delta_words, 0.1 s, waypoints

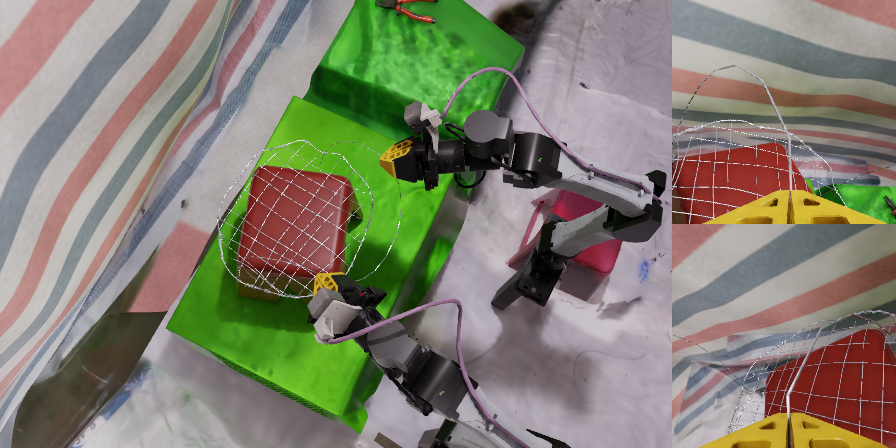R 85 1128 464, -97 24 2, 14 52 84, 0. L -22 1101 250, -65 19 74, 58 -51 63, 0. Camera 1583, 0 95 30, 100 0 0

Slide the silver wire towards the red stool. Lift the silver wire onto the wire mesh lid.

R tipaway 0 close 1 L right 6 up 11 near 3 tipnear 1 tipright 1 close 1
